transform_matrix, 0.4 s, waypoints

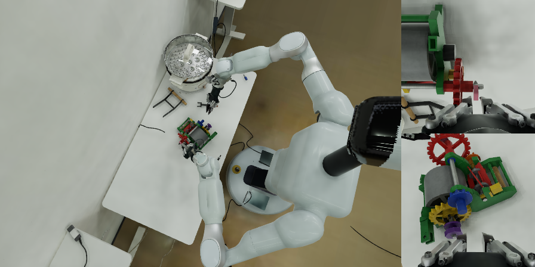R 508 -200 102, 5 66 -75, 71 -55 -44, 23. L 568 51 136, 62 -27 -74, 39 92 -1, 14. Camera 390 213 1336, 9 -21 -97, -93 -37 0
right matrix: 0.702 0.711 0.046 0.508 0.513 -0.549 0.661 -0.200 0.495 -0.440 -0.749 0.102; gripper: 0.023
left matrix: -0.682 0.392 0.617 0.568 0.287 0.920 -0.267 0.051 -0.672 -0.005 -0.740 0.136; gripper: 0.014

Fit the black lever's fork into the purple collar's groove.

right matrix: 0.813 0.498 0.301 0.468 0.381 -0.846 0.372 -0.265 0.441 -0.188 -0.878 0.090; gripper: 0.022
left matrix: -0.681 0.390 0.620 0.569 0.285 0.921 -0.266 0.051 -0.674 -0.005 -0.738 0.138; gripper: 0.013
